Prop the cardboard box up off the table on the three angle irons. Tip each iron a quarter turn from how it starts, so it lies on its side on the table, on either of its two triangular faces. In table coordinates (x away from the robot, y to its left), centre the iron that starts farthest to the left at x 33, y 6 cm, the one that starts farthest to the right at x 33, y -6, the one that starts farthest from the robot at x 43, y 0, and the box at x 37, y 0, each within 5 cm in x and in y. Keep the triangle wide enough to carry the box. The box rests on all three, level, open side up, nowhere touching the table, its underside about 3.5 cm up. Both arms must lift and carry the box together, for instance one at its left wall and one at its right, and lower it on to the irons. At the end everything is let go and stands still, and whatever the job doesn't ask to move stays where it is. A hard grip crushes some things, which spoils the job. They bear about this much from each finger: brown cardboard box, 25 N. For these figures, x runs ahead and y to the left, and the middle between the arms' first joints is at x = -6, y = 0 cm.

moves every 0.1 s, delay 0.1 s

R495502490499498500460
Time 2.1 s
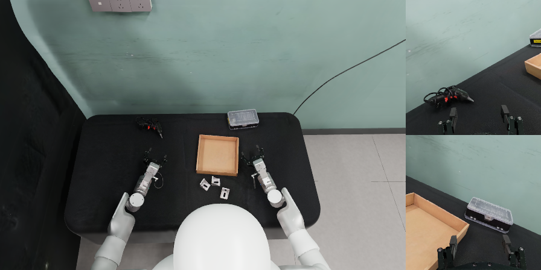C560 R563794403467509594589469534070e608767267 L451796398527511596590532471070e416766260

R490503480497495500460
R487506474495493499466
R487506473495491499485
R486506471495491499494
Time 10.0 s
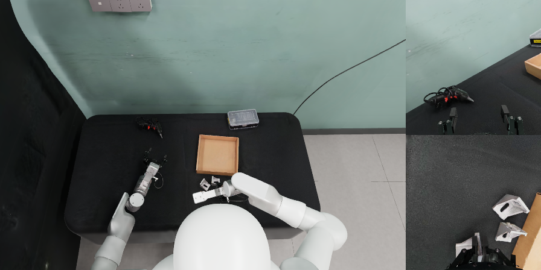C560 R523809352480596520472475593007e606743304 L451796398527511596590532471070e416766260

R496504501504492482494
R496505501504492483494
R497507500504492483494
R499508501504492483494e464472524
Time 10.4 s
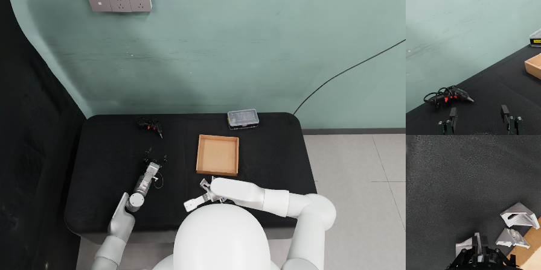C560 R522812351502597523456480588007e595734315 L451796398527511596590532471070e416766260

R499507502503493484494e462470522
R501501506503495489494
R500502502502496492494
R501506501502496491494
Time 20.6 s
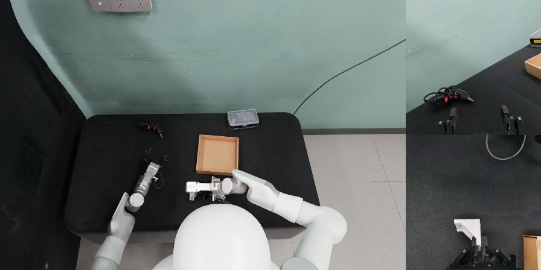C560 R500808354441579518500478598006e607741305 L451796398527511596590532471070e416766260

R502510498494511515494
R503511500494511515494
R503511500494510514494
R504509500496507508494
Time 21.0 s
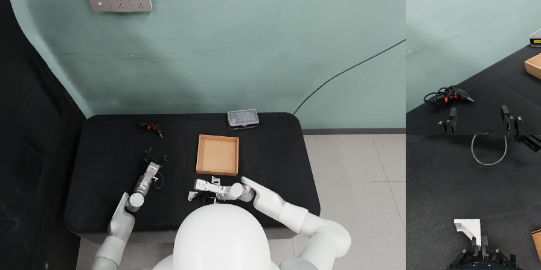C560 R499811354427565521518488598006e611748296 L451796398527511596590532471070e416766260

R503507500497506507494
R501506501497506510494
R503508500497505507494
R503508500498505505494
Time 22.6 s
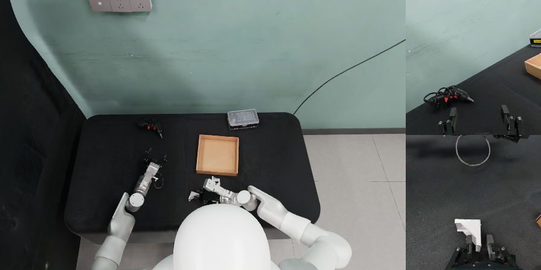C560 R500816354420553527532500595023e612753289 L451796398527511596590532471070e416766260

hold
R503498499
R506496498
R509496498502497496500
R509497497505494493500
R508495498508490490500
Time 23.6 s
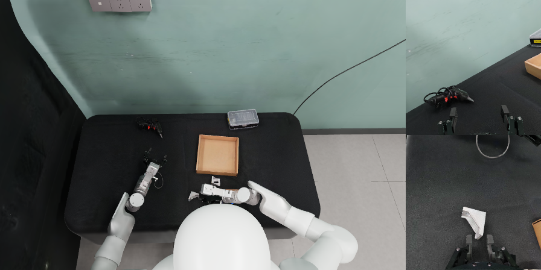C560 R505813352427565521512481598023e615746293 L451796398527511596590532471070e416766260

R507494499510488486500
R506493500510488487500
R506492500509488487500
R504491501509487487500
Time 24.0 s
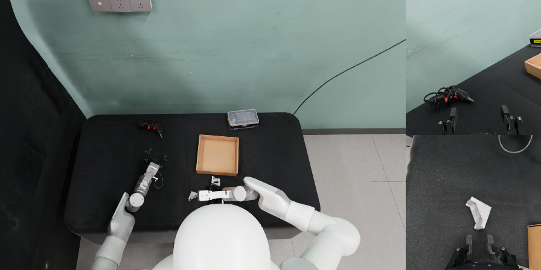C560 R508811351437576519490468594023e615741298 L451796398527511596590532471070e416766260

R502490502510487487500
R501491502510488486500
R501491502510488487500
R500491503510487487500
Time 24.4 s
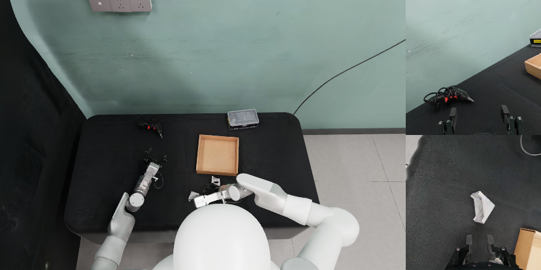C560 R509808352450584520468460586023e612734305 L451796398527511596590532471070e416766260

R502492505510487486500
R502492506510487487500
R503494507510488487500
R504496507510488486500
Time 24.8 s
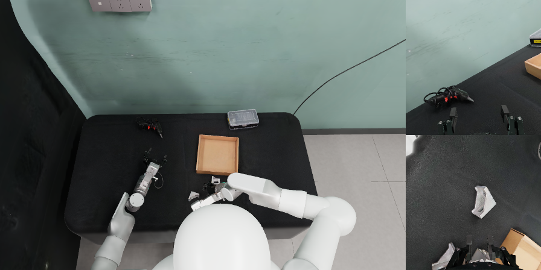C560 R511805354462589524445457572023e608728311 L451796398527511596590532471070e416766260

R503496507510487486500
R504497508509487487500
R504498508509487487500e487490510
R505499509510488486500e487491509
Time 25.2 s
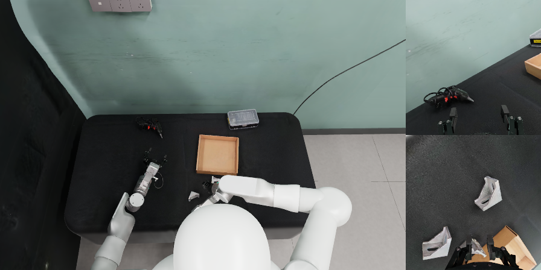C560 R512804357475592531426461555023e603722316 L451796398527511596590532471070e416766260

R504500507510488486500
R504500508510488487500
R505500508509487487500
R505501508509487486500
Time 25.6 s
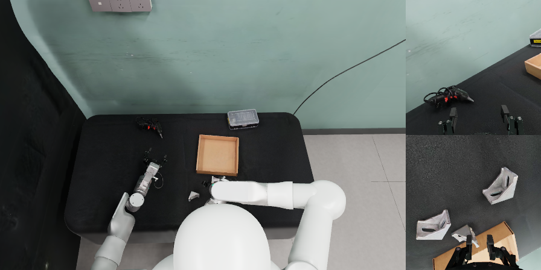C560 R514804360486590541412470536023e597718319 L451796398527511596590532471070e416766260

R505500509510488486500
R505501508510488486500
R505501508509488486500
R503501505505493491500e485485505
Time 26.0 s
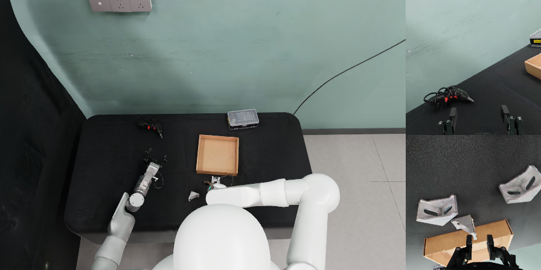C560 R516804363495586551403485517023e591713322 L451796398527511596590532471070e416766260

R503500505505494493500e486485505
R504500508507492492500
R503501506505494493500
R503502505504495494500
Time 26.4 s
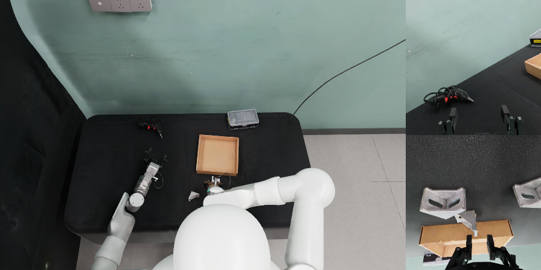C560 R517805365499582557400494506023e586709324 L451796398527511596590532471070e416766260

R504501507504495494500
R504501504502497496500
R501500502e495494501
R501500501e496495501
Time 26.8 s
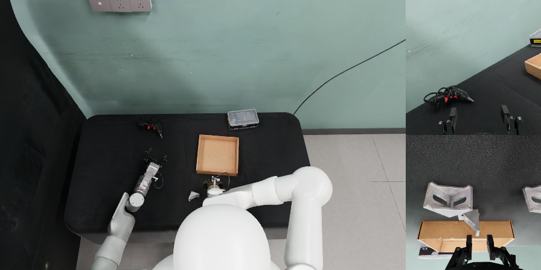C560 R518806366501580560400500501023e584708324 L451796398527511596590532471070e416766260

R501499502
R501499502
hold
hold
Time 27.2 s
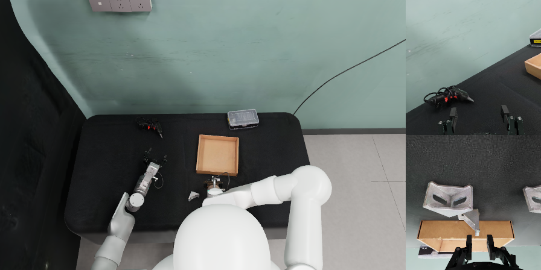C560 R518806367501580560400500501023e583707324 L451796398527511596590532471070e416766260

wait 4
R500503502
R500506504
R501508504
R500508503
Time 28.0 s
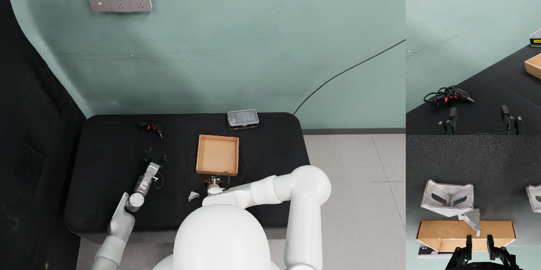C560 R518807368501580560400500501023e582707324 L451796398527511596590532471070e416766260

R500507503
R500507503
R500505502
R499506501
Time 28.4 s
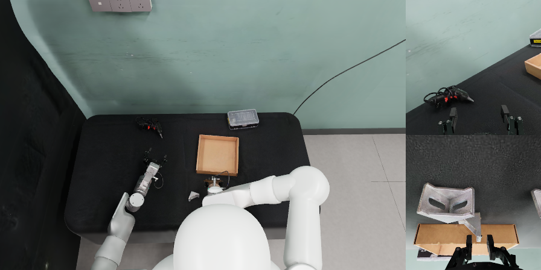C560 R519809370501580560400500501023e582709325 L451796398527511596590532471070e416766260

R499507502
R500506501
R500505501
R499506502
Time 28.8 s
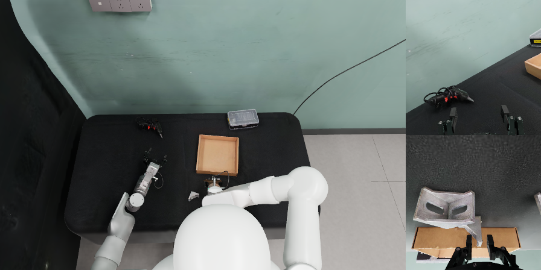C560 R519811370501580560400500501023e581710325 L451796398527511596590532471070e416766260

R499505501
R500502500
hold
hold
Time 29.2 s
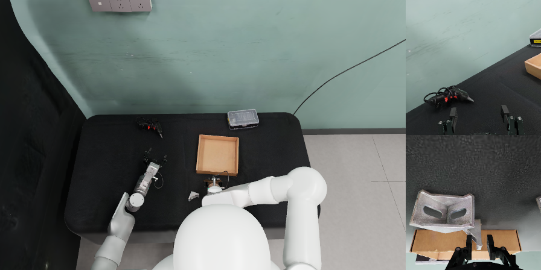C560 R518812371501580560400500501023e581711325 L451796398527511596590532471070e416766260

R500501499500499500477
R500501499500499500477
R500500500500500500487
R500500500500500500495
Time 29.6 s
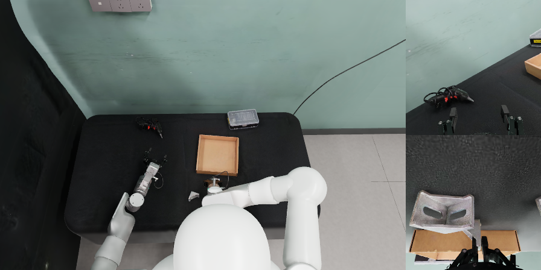C560 R518812371501580560400500500006e581711325 L451796398527511596590532471070e416766260

R500500500500500500494
R500500500500500500494
R500498500
R500495500
R500493500500504504494
R499492501499507508494
R500493500498511511494
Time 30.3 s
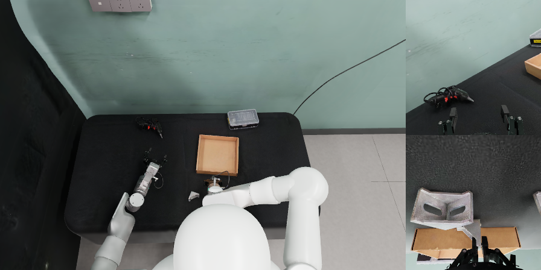C560 R518811371500580560400497504006e583711324 L451796398527511596590532471070e416766260

R499494500497513513494
R499494499497514514494
R499494500497514515494
R499494499497514515494
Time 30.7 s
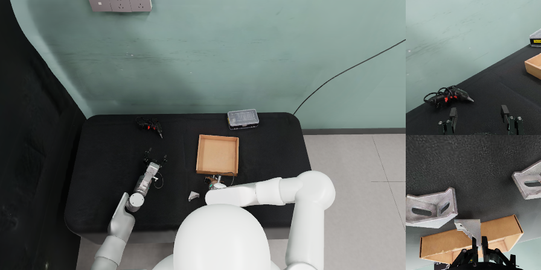C560 R518808371496582557405479522006e589713323 L451796398527511596590532471070e416766260

R500494500497514514494
R499494499497514514494
R499494500497514514494
R499494499497514514494
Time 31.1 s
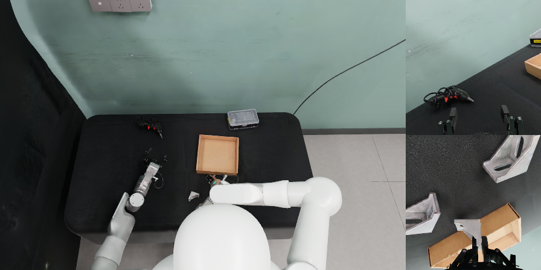C560 R518806371490583555417463542006e595718320 L451796398527511596590532471070e416766260

R500494499497514514494
R500495499497514514494
R501495500497514514494
R501495499497514514494
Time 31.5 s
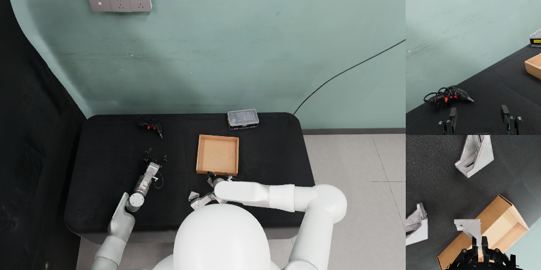C560 R518803371485583554436450558006e601723316 L451796398527511596590532471070e416766260

R502495499497514515494
R503498499497513515494
R506501500497514514494
R505504499497514513494
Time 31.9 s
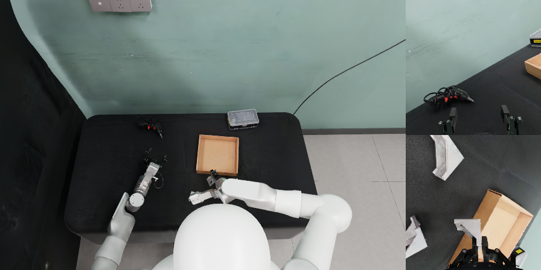C560 R519802371478581555460441571006e606730311 L451796398527511596590532471070e416766260

R503505498497514514494
R502506498497514514494
R502507499496514514494
R501507498496514514494
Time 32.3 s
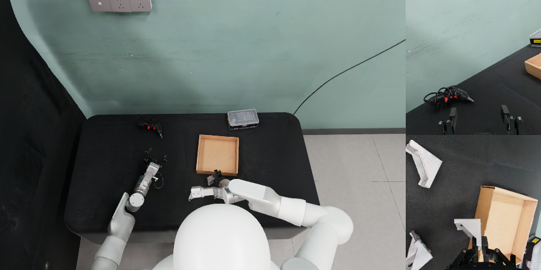C560 R520803371474578557487439578006e610739304 L451796398527511596590532471070e416766260

R502507499497514514494
R501508498497514514494
R501508498496514514494
R500507498496514514494
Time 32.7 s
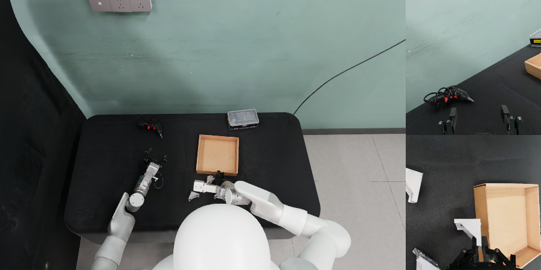C560 R521806371470575559515442580006e610749296 L451796398527511596590532471070e416766260

R499507498496514514494e492528474
R498508498496514514494e490528473
R498508497496514515494
R498507498497514515494
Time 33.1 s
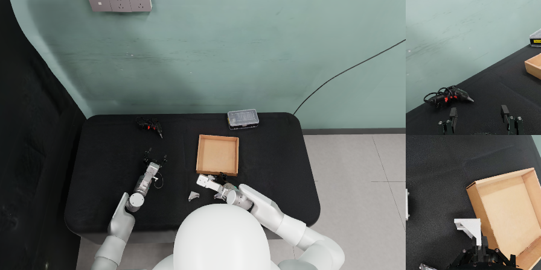C560 R521808371468571562542452577006e608759286 L451796398527511596590532471070e416766260

R499507498497514515494
R498507498496514515494
R498507498496514514494
R497507499497514514494
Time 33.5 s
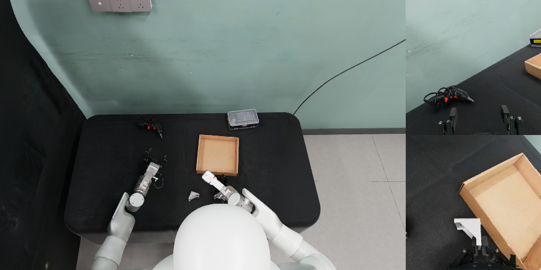C560 R522810371467567566565465568006e603767275 L451796398527511596590532471070e416766260

R498507498497514515494
R499507498496514515494
R499507499496514515494
R498507499497513513494
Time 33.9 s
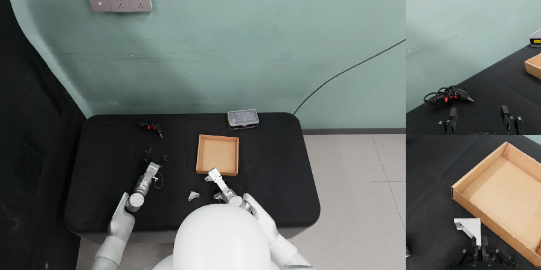C560 R521813371467563571583483554006e596773266 L451796398527511596590532471070e416766260

R498507499497512512494
R498507499497509510494
R499506499498506507494
R500503500499503504494
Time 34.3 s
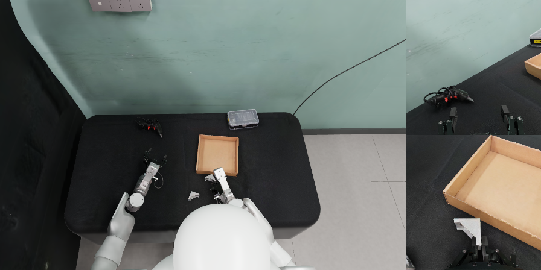C560 R521815371468560573591497541006e589777259 L451796398527511596590532471070e416766260

R499501500
hold
hold
hold
R499499500500500500518 L500500500500500500460
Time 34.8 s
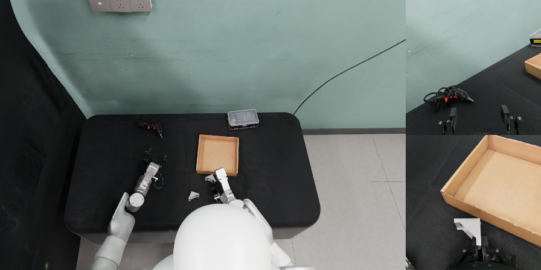C560 R521816371468560573592500540006e588777258 L451796398527511596590532471070e416766260

R499500500500500500518 L500500500500500500460
R499500500500500500515 L500500500500500500466
L500500500500500500485
L500500500500500500495
